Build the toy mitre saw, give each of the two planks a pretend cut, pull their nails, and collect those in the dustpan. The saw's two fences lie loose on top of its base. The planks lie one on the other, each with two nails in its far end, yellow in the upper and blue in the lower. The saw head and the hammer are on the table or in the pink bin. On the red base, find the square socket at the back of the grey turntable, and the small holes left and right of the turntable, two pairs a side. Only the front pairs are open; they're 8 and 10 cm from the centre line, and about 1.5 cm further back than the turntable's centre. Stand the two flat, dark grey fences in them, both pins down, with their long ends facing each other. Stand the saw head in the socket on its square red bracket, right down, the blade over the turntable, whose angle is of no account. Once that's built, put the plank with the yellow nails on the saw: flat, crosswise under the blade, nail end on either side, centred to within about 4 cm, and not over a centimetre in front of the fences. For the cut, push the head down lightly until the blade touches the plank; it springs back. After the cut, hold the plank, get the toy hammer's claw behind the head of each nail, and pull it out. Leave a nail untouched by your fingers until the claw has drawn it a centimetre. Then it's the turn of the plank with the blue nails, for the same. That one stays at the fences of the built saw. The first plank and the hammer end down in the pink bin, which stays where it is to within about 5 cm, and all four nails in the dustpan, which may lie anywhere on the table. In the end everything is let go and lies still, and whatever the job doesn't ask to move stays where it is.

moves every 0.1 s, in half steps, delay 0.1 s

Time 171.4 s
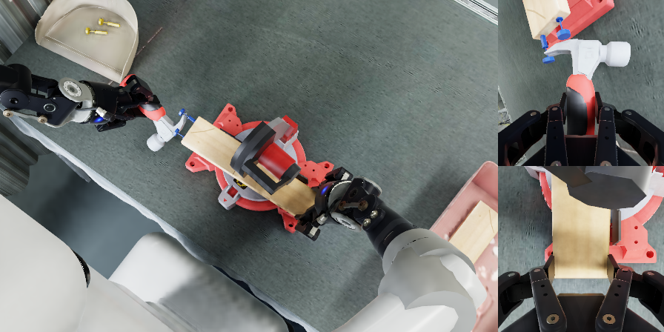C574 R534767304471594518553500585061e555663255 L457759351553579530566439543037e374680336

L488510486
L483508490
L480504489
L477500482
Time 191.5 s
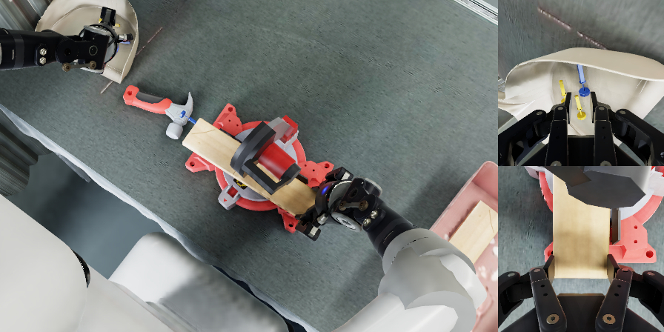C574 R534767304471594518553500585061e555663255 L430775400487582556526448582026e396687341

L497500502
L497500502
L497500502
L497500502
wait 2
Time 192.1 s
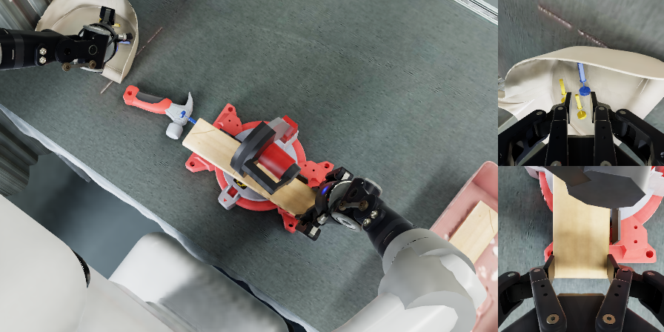C574 R534767304471594518553500585061e555663255 L429775401486582556525448582026e396686341

hold
L502482496
L504464495500502500500
L516448484499508496500
L525444470498510494500
L533452460499512491500
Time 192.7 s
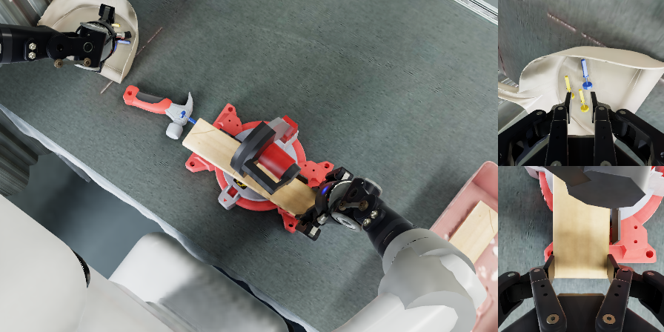C574 R534767304471594518553500585061e555663255 L432768397489583555527449581026e392682342

L539462455498514490500
L536470457498514490500
L538476456498514490500
L539480451498516490500
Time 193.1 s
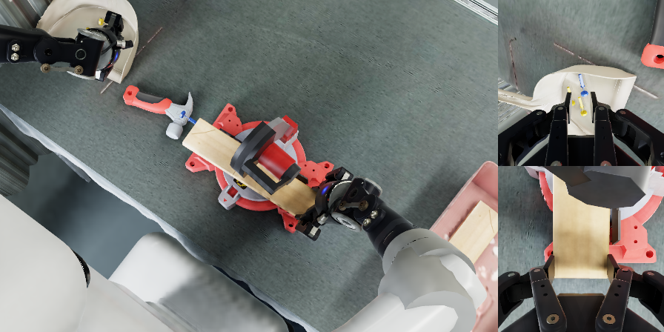C574 R534767304471594518553500585061e555663255 L440761387501584554531449580026e386677342

L540482452498516490500
L540490450498514490500
L544496447499516488500e493516493
L541502447498516490500e494520492
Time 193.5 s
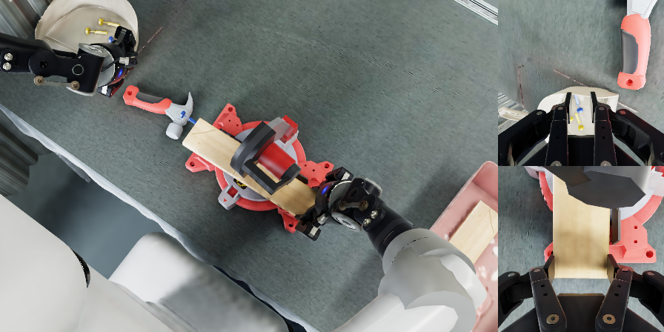C574 R534767304471594518553500585061e555663255 L449758376514585551536447577026e384677342

L538504444496514491500
L545500442495516489500
L546498443495516489500
L544496444498516490505
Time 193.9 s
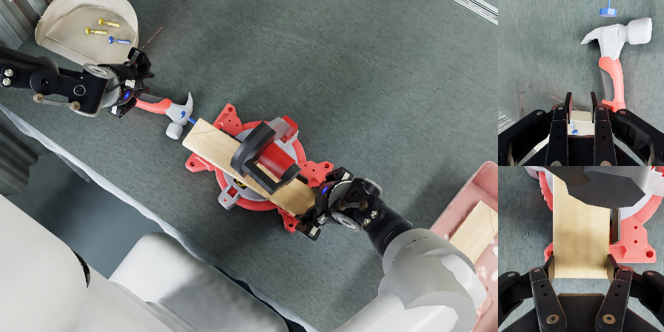C574 R534767304471594518553500585061e555663255 L457758365526585546540447574026e384680341

L545494442496518488505
L543492443496516488500
L523496469498508494500
L520500473498508497500
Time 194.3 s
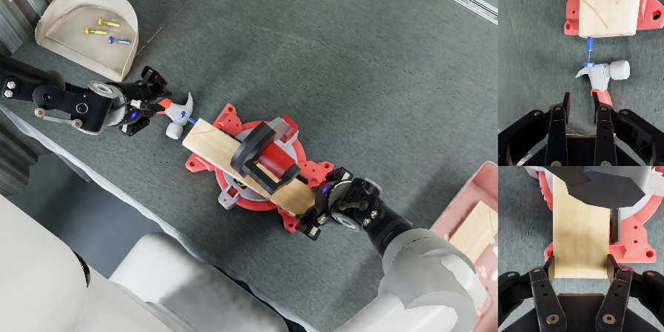C574 R534767304471594518553500585061e555663255 L466757354538583541543445571031e386682341

L526500472498510494500
L530502469498510494500
L518502480499506496500
L515506487e504516495
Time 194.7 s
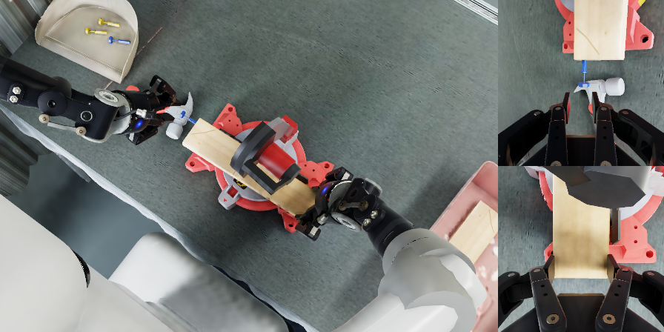C574 R534767304471594518553500585061e555663255 L471757349543582538545444569031e388683341

L513512494499504498500
L513512498
L510508500
L510510500
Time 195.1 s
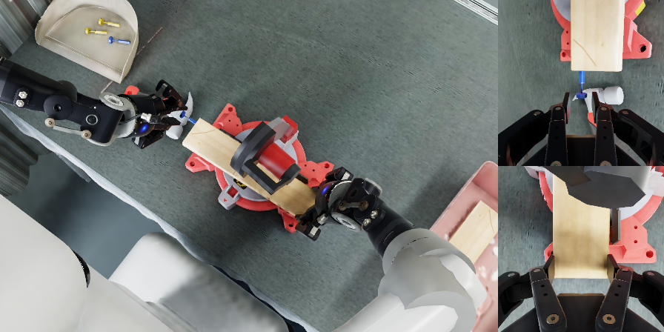C574 R534767304471594518553500585061e555663255 L473759348545582536546444569031e390686340

L508510504
L506510505
L503510505
L501506502500502500493
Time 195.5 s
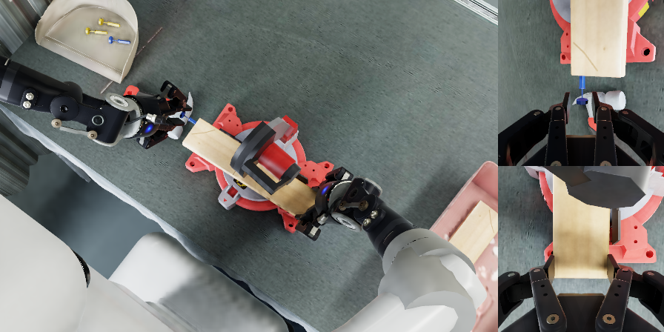C574 R534767304471594518553500585061e555663255 L475761349545582536546444569031e391687340

L500502500500502500493
L498500501501500502487
L498500501503500500487
L500500500502500499488
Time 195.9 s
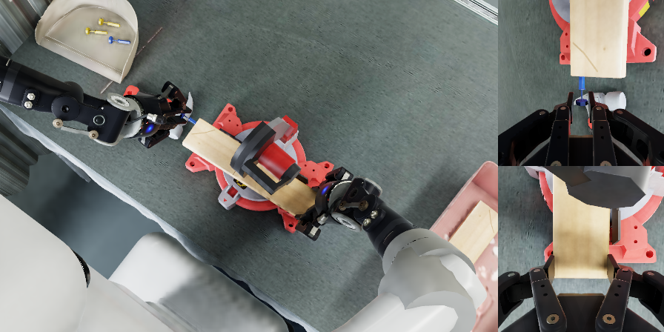C574 R534767304471594518553500585061e555663255 L475761349545582536546444569019e392687340

L500500500500500500490
L500500500500502500491
L499500498500502500495
L500500500500500500495
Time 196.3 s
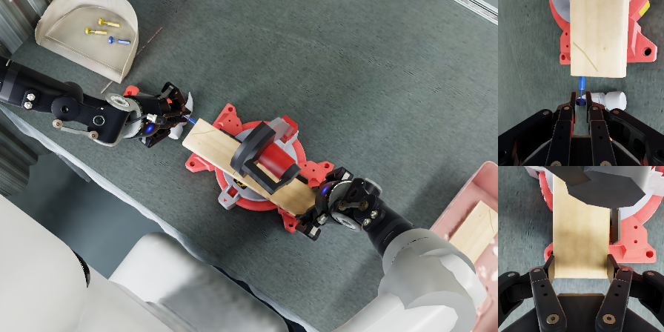C574 R534767304471594518553500585061e555663255 L475761349545581536546444569015e392687340

L500500500500500500494
hold
hold
hold
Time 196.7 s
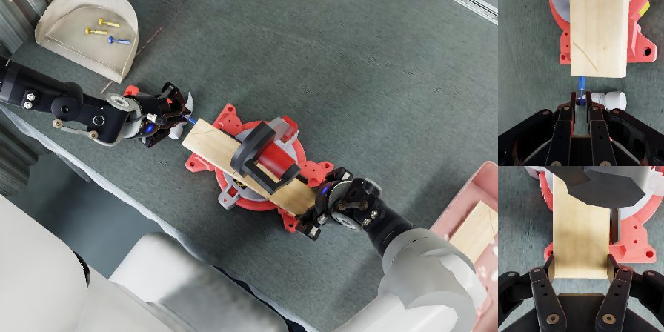C574 R534767304471594518553500585061e555663255 L475761349545581536546444569015e391687340

L492498506
L484498509
L468494525502498503490
L454494539503494508490
R507502495 L443492558506488513490
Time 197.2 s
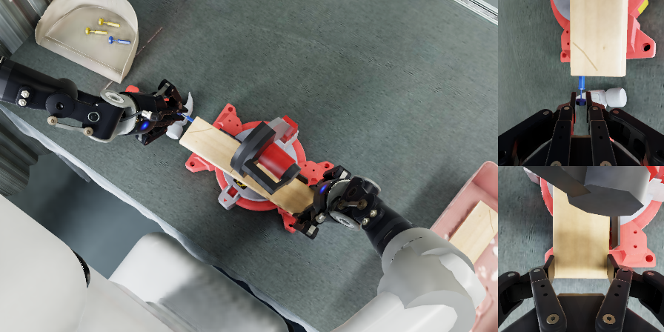C574 R532767305469593519553500585061e555663256 L473760350546581535547444569014e389685340

R515506490 L431490573509484516490
R508502494 L448486558507488510490
L459486549504490509490
L452486553505488511490
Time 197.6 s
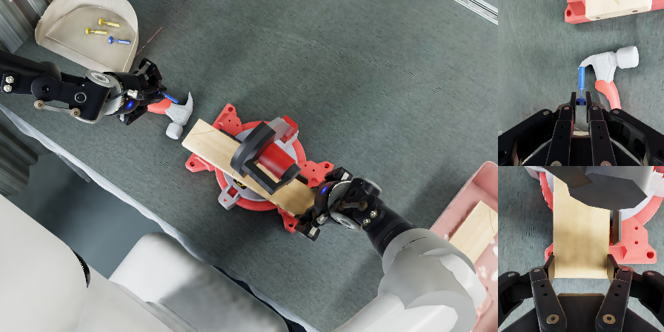C574 R534767304471594518553500585061e555663255 L462758361536584542546446571014e384681340

R500502500 L453482558508488511490
L471490535503492508490
L472490537503492508490e488498496
L459490549504490509490e485496496
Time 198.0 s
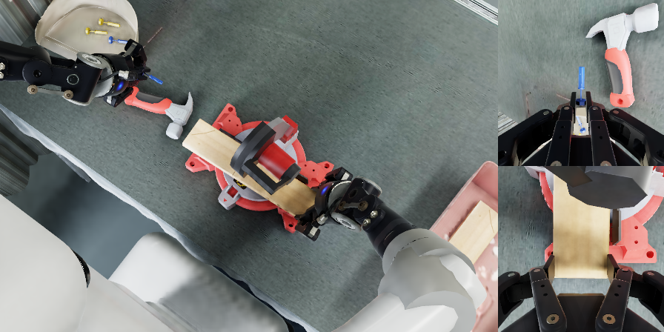C574 R534767304471594518553500585061e555663255 L454756370527585546544447572014e381678340

R500502500499500498490 L447490557505488511490
L468492535503492508490
L469496536505492507490
R498502501499500498490 L457500547505490511490
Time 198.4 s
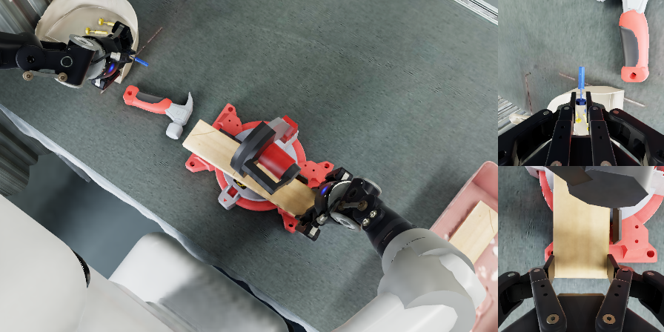C574 R534768304471594518553500585061e555663256 L446755379518585550543448574014e379677340

Re492494510 L450500555505488511490
R500500500499500496490e492492510 L454512552505490511490
R502498503 L454524552505490511490
L457528547505490511490
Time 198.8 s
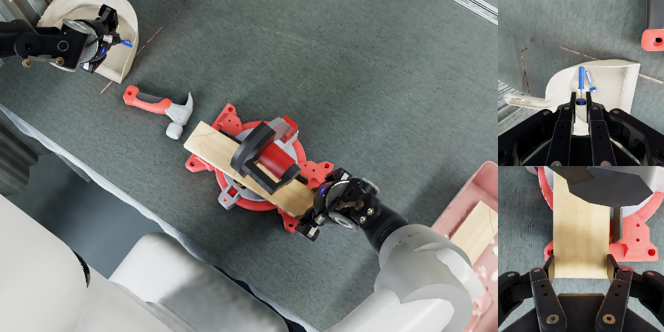C574 R534768304473595517553499585061e554663257 L437757390507584554541448575014e380677340

R498500501 L458536542504490512490
R500502500499500498490 L465540537502492510490
L470538531503494508490
L481524518501496504490
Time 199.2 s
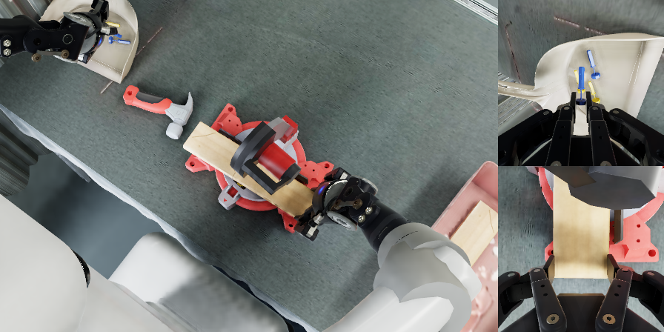C574 R534768304474595517553500585061e554663257 L429764399498583556539449576014e384680341

R501500502499500498490 L486524512501498504490
L488526511
L489526508501498504490
R500500500500500497490 L490520510e510522493
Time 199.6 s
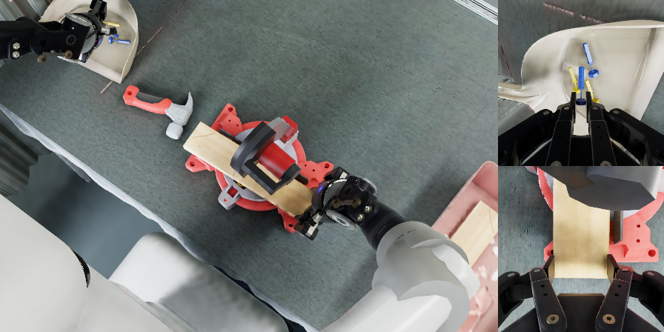C574 R534768304475595516553500585061e553663258 L426769402495582557539449577014e387683340

L495516506e507520493
L496516501
L498514501
L498512501
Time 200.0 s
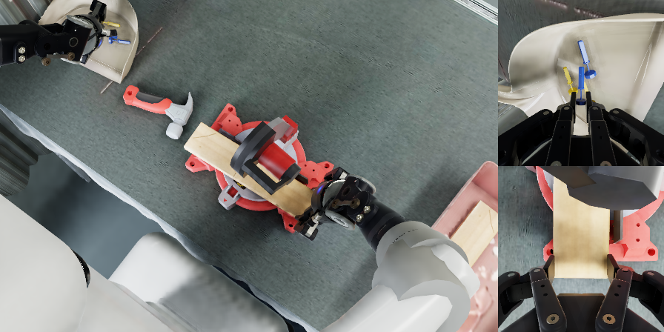C574 R534769304476596516553499585061e553662258 L425772403494582557539450577014e389686339

L498512501
R500500500499500498490 L500514500
L500510500
L497504500501498502514
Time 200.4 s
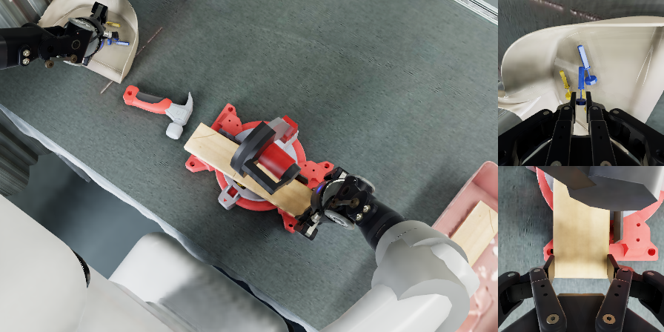C574 R534768304476596516553499585061e553662258 L425775404494582557539450577014e390688339

L498500501501498502514
L500500500500500500510
hold
hold
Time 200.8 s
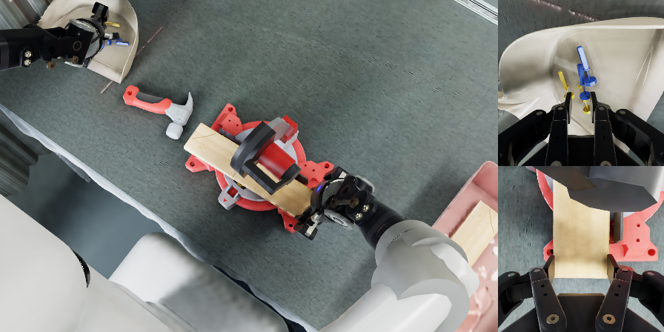C574 R534768304477596516553499585061e553662258 L425775404493582557539450577026e391688339

hold
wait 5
R501502502501500502490 L502484499
R503502505501498504490 L502466496499500498500
R505504507 L511456488494500495500
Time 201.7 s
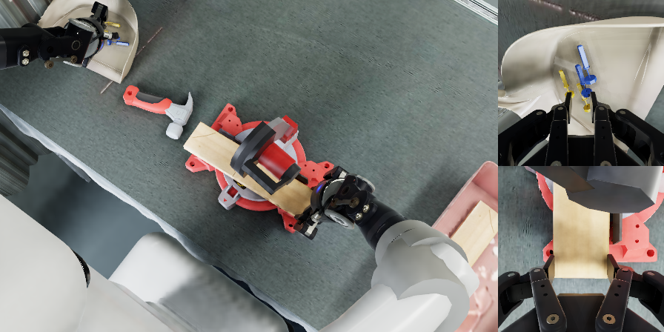C574 R534768305476596516553499585061e553662258 L425773403493582557539450577026e389687339

R503508505 L517456478487500492500
R500506500500500500514 L527460466481500487508
R499502498500500500510 L533466457478500483508
R499502498500500500507 L536470450476500483510
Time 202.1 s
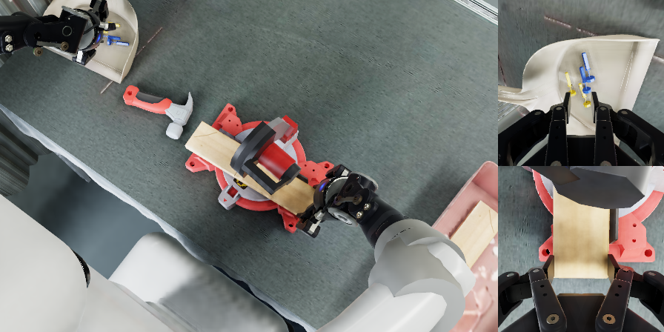C574 R535769305475595516552499585066e553663258 L430765396500589546535457583031e384681340

L538472449473500482507
L522482472485500489500
L524484471485500489508
L534482451476500483507
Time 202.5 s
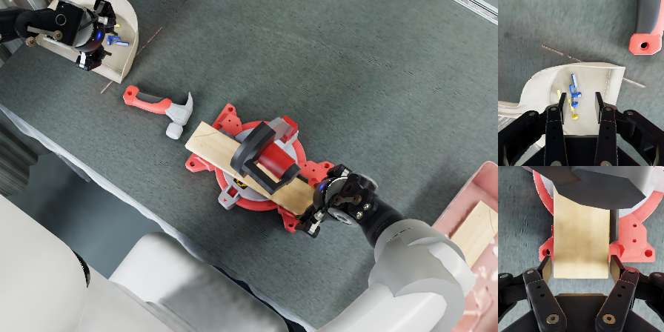C574 R535769305475595516552499585070e553663258 L436760387510594531531467589040e381678340

L541480447475502481510
L536484447473502482507
L539500448472502481507e508492504
L538514449473500482500e513498505
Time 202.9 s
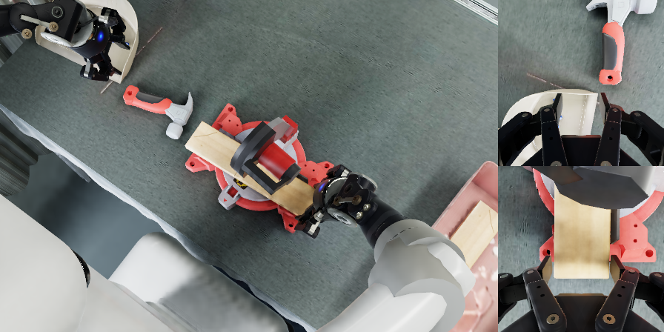C574 R535769305475595516552499585070e553664258 L444757376523597511528482594052e380677340

L521514471485500493500
L517518478488500494500
L518526473486500490500
L516528471487500492500
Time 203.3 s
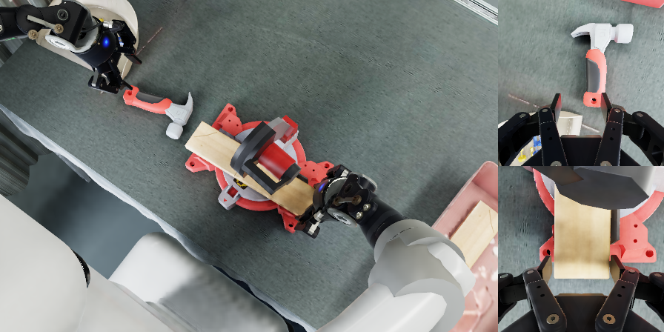C574 R535769305475595516552499585070e553664258 L449760369532595499527492596054e382677341

L514522478489500495500e518502505
L508512487493500497500e515492507
L507508495496500498500
L507510493495500496500
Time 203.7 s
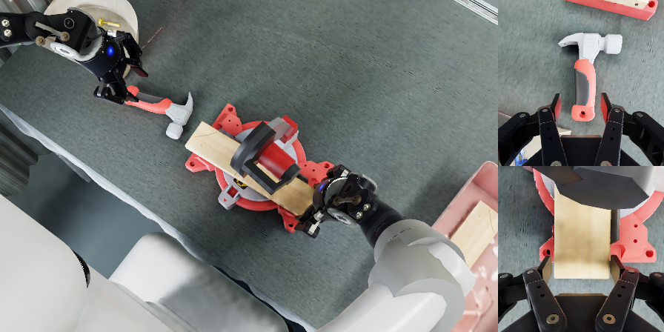C574 R535769305475595516552499585070e553664258 L452764365535593493527497596054e385678341

Re495494506 L506512488
Re496494508 L503512490496500498500
L506512491496500498500e513494505
R498498504 L504512492496500498500e517492507
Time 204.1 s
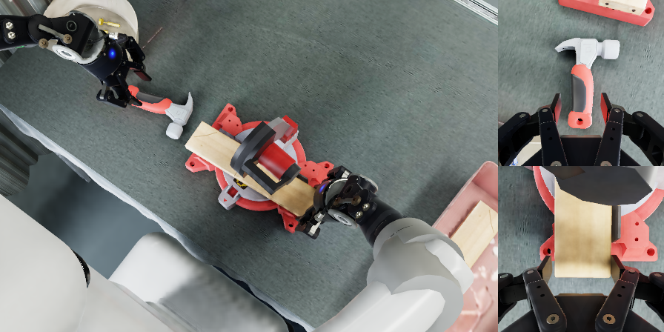C574 R535770305475595516553499585070e552663259 L453766363538592489527500596054e386679341

R498498504 L507506495496500498500
L503504498
hold
hold
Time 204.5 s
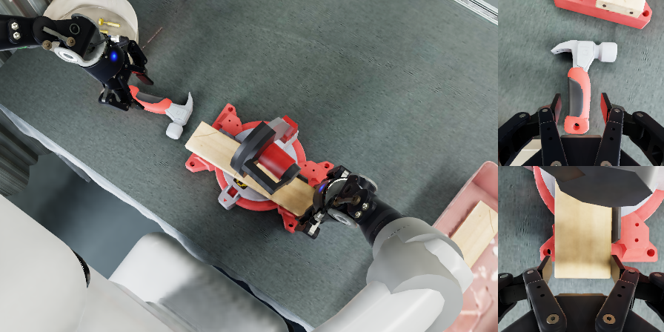C574 R535770305475595516553499585070e552663259 L454767362539591488527501596054e388679342

hold
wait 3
L503510500
L506520498
L509526496
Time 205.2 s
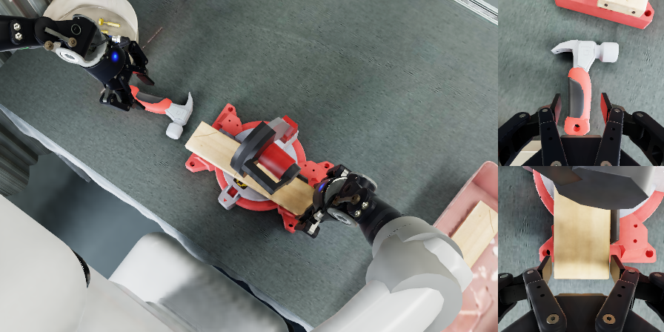C574 R535769305475595516552499585070e552663259 L454768362539591487527502596054e389679342

L509528499
L507518500
L506514498e518498505
L507514500e521496505
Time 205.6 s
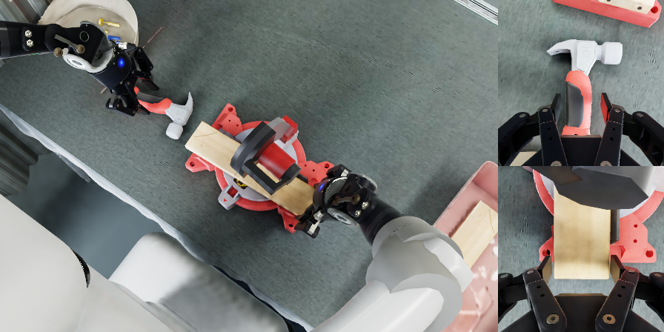C574 R535769305475595516552499585070e552663259 L456773361539591487527502596054e392682342

L508512501
L506510501
L504512499
L504512499
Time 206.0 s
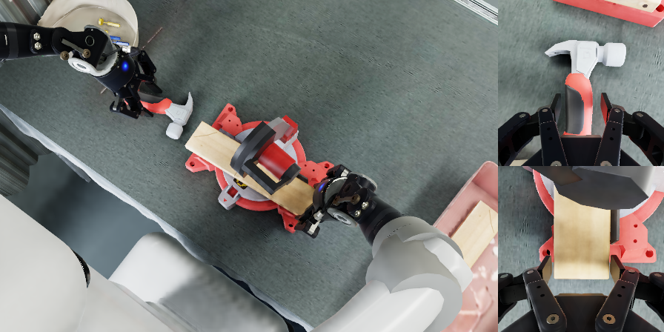C574 R535769305475595516552499585070e552663259 L457775361539591487527502596054e395683342

L506512498
L503508500500500500460e514496502
L500504500500500500460e510492503
L501498504503500500460
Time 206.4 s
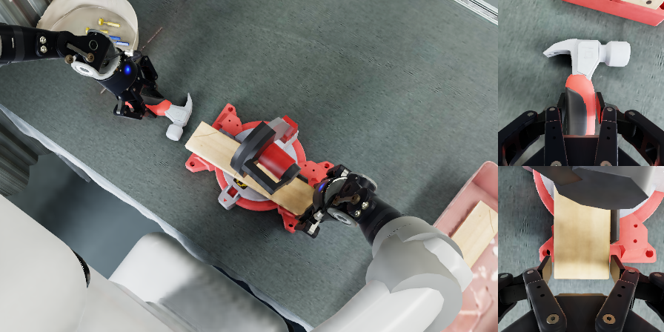C574 R535769305475595516552499585070e552663259 L458778360539591487527502596039e397683342

L502498503502500499464
L501498502500500500464
L501498502500500500464
hold
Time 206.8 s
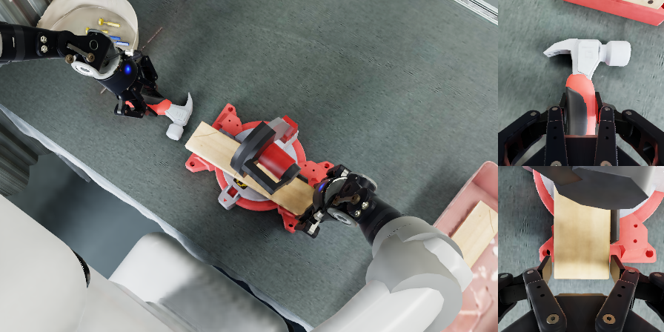C574 R535769305475595516552499585070e552663259 L458778361539591487527502596037e397683342

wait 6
R500484500 L500482500502502499490
R500468500 L503462500
R501450504504496495500 L507444503508508497490
R500438507506492491500 L511432502511514495490
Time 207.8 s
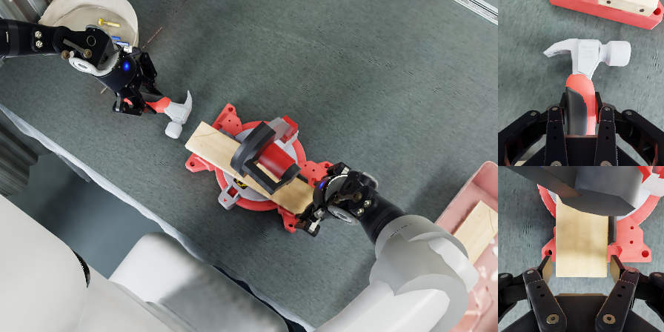C574 R534765305476596516552499586070e552659259 L458772360539591488529501596037e395679343

R497422517508486484500 L516422501516520491490
R496414522509482479500 L521416502519524489490
R494408526513478476500 L531416495519526489490
R490406527513476474500 L539418490520526491490
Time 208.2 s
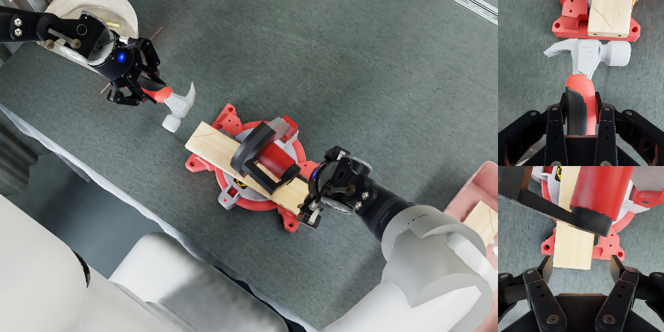C574 R534749308486597519541488590070e552645258 L462757360543590492543488589037e390670344

R485412520513476474493 L551420479520524491490
R480418517513476474493e483436490 L559420473517524490490e512456506
R472428502513476474494e485444489 L564422469517526490490e522456507
R465434495514476475500 L566422468520526491490
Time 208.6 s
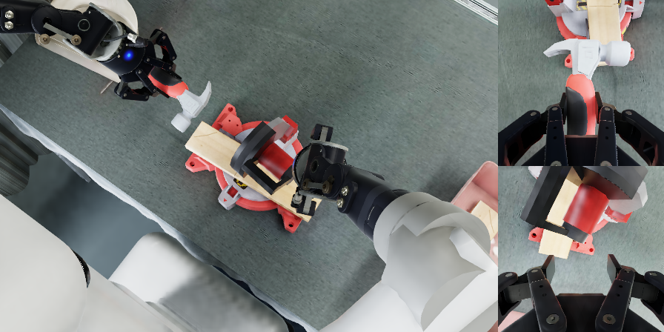C574 R531732312502596527521473594063e548630257 L472740355547588496557473577037e391662346

R461440486512476475500 L568426464519524492490
R458444483512476475500 L571428462517524490490
R462452485511480478494 L565442464514520492490
R469460487509482481494 L556454468511516495490
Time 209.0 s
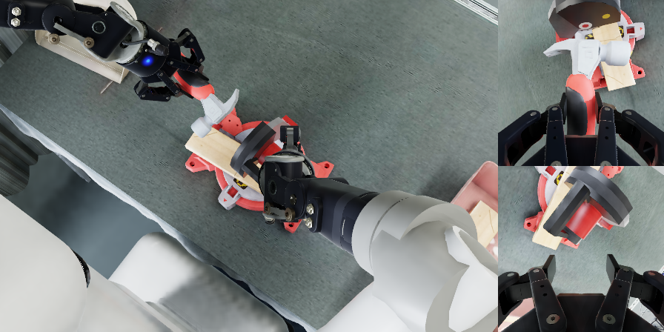C574 R524720309514592537499463593061e542620256 L486726348552586499568460562037e397656347

R472464488507482483500 L553458468508514494490
R473466490507484483500 L553460468508512494490
R473470492509484481500 L555462466509512496490e547470497
R473472492509484481500 L553464465509512496490e548468495
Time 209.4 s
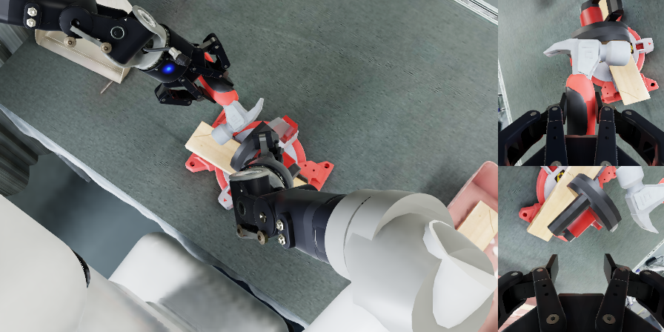C574 R519713307522587544483459590056e537613256 L496718341554584499572454553037e405652347

R474476494507482483500 L553464468511514495490
R476480497507482483500e479490508 L552466466508512494490
R486490498506490491500e492498506 L532478483505506497490e525494497
R493500497e498500501 L509492496e503510500
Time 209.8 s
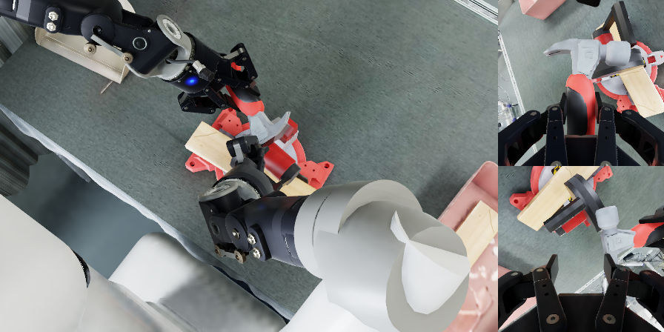C574 R515708306527581552467457584056e531610257 L506711335557582500574449543037e414647346

R493496497503494493500 L516488491503504498490
R492494499503494493500 L517490490
R493498497e498502501 L511494495e507506500
Re504504499 Le497516502
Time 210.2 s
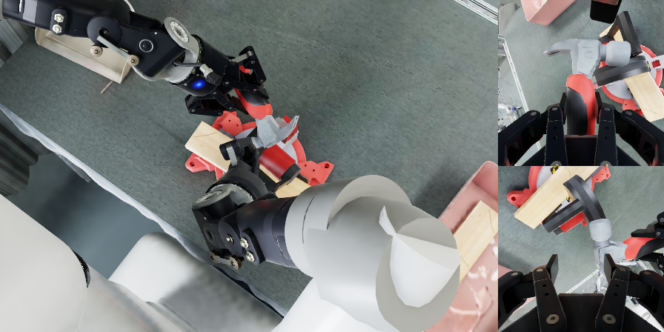C574 R514707306528579554463457583056e530609258 L509709333558582500574447541037e416648346

Re504502499 Le495522503
R492496499503494493500 L513492494502502499490
R492496499503494493500e492500506 L513492494e509504499
R493500500e497502502 L507496495e503512500
